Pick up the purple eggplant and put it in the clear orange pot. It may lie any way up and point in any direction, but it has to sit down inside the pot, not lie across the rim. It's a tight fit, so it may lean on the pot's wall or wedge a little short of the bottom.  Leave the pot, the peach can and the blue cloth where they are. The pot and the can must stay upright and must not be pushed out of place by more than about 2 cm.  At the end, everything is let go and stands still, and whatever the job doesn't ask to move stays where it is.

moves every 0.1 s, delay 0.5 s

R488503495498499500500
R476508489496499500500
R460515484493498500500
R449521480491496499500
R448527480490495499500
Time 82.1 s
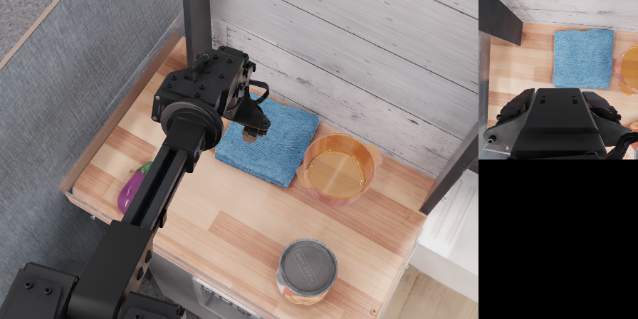C567 R493668331500598519409492541052

R452531481490495499500
R466529486493497499500
R478527490495498499500
R490515495497499499500
R496507497
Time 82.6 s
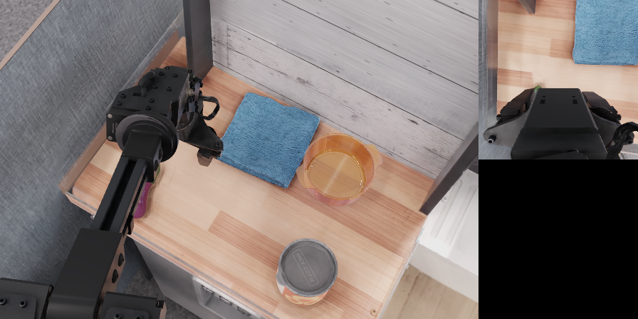C567 R478674325498600509408495539052

R498502498
R498502498
R498502498
R498502499
R499502499
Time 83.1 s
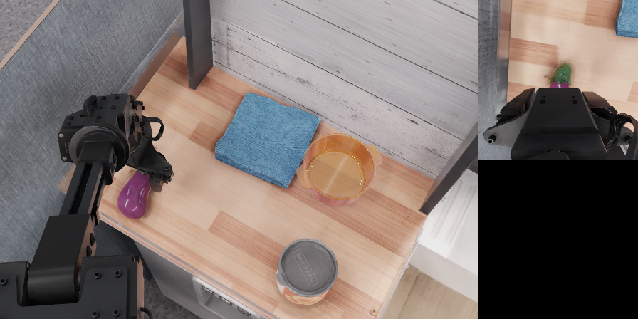C567 R466684321498600501407498536052

hold
hold
hold
hold
R500505500
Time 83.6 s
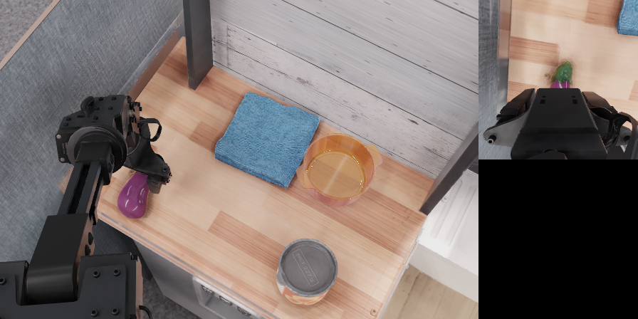C567 R466685321498600501407498536052

R499510500
R499513499498500500500
R500512498
R500510498
R500509499
R500508500
R499507499
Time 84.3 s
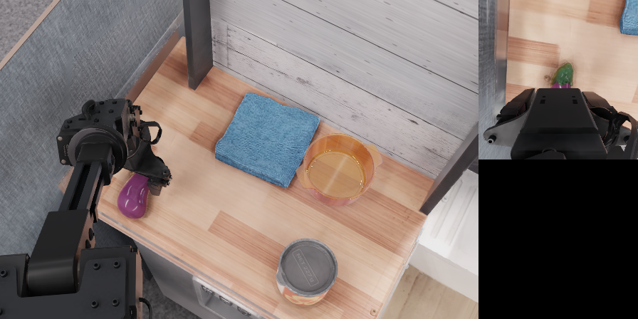C567 R466687321499600501407498536052

R499506499
R500506499
R500504499
R500502499
hold
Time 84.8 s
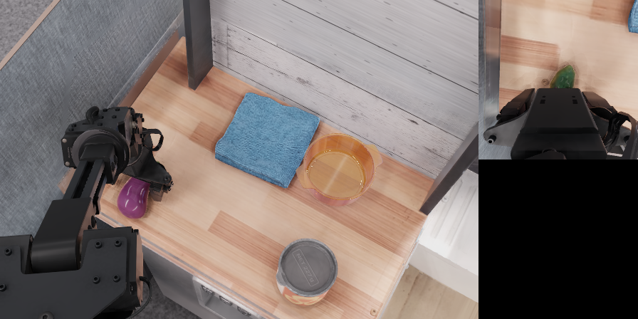C567 R466692321499600500407499536052

hold
R500500500500500500460
R500500500500500500460
R500500500500500500463
R500500500500500500468
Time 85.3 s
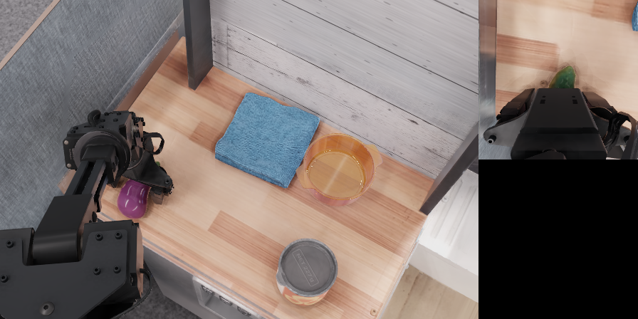C567 R466693321499600500407499536052

R500500500500500500468
R500500500500500500469
R502492500
R504484501
R516476503502500499490
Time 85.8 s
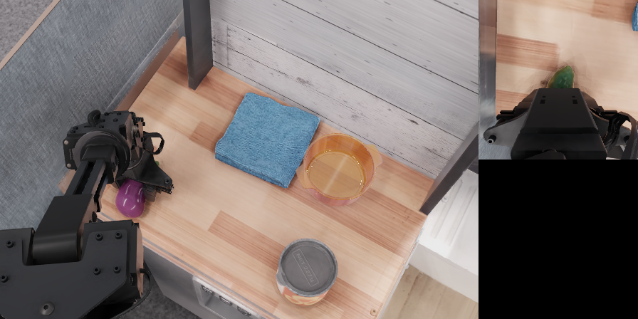C567 R466693321499600500407499536032

R527469505504499499490
R543469507507497498490
R555472509510497497490
R562477509513498496490
R566481510514497496490
R567486509515497496490
R566489508515498497490
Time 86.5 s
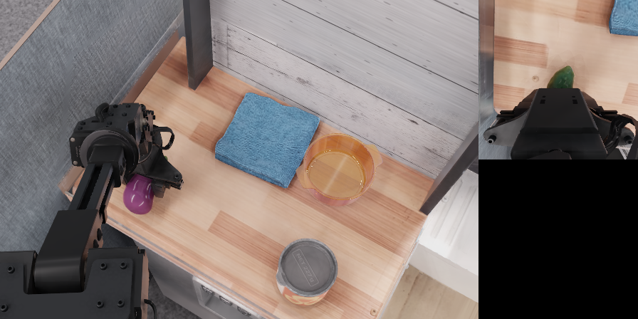C567 R471686320500600501406499535032

R563493506514499497490
R560496505513499497490
R551502502510499498490
R545504502508500498490
R533505501505500498490
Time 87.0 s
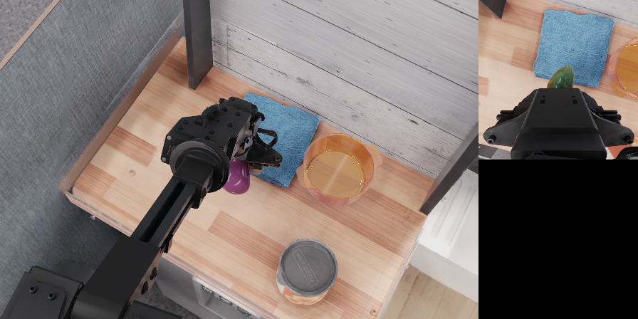C567 R500678324506597523403500524032

R524505499
R514501499
R507499499
R504498500
R504498500
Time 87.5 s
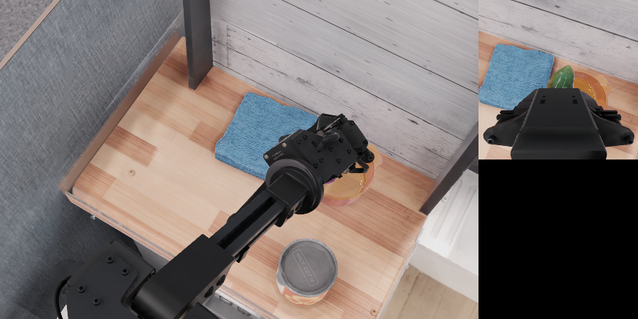C567 R523677326508591541402500519032

R504498500
R504498500
R503499499
R502499499
hold
hold
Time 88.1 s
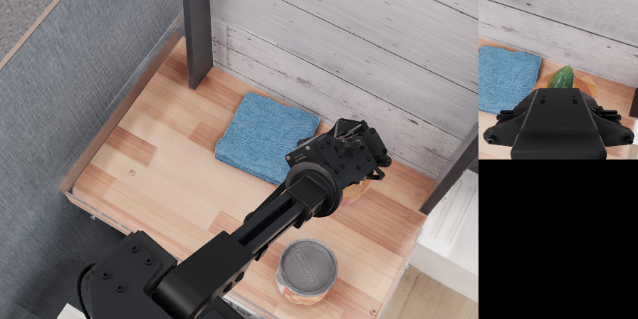C567 R526678326509590542402500520032

hold
R499504500
R499508499
R498514498
R497518498499500501490
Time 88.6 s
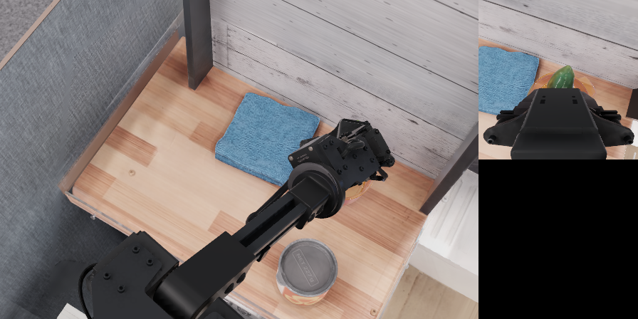C567 R527678326509590542402501520032

R496520497
R497519498
R498516498
R498514498
R498510499
R498509498
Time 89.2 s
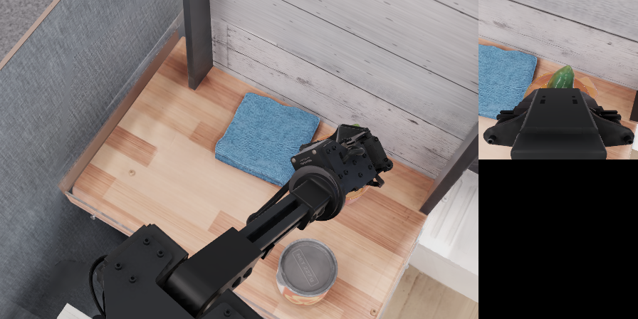C567 R528682327510590543402501520032

R498507498
R498505499
R498503499
R498502499
R498502499
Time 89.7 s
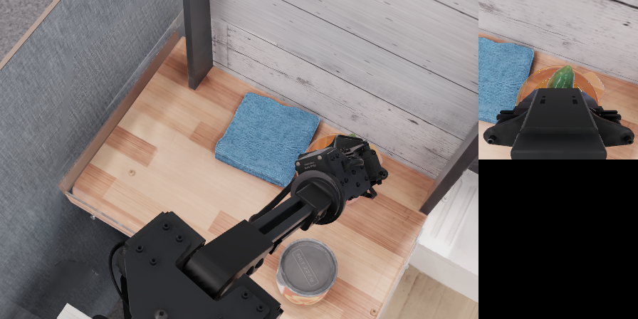C567 R528688327509590543402501520032

R498502499
R498502499
R498502499
R499502499
hold
R499501499500500501514
R499501499499500500506
hold
R500499502
R501499501
R501499501
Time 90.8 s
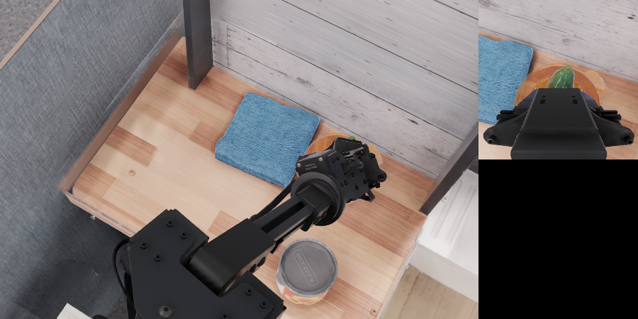C567 R528689326510590543402501520033

hold
R500494500
R500489500
R500480500499500501500
R499472501
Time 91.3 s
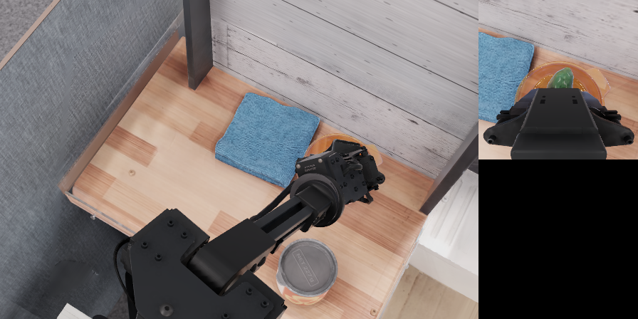C567 R527690326509590543402501519038

R501466502492500501500
R501465501483499502500
R500467503480499502514
R497471504479499503514
R497480504483498502508
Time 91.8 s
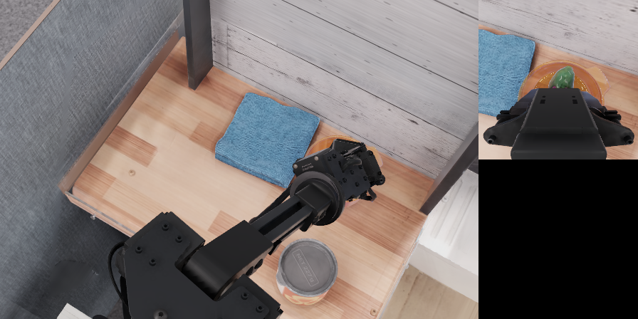C567 R527687325508592539402499520038

R497489503487499502500
R497495502493499501500
R498498502
R498499501
R498498501
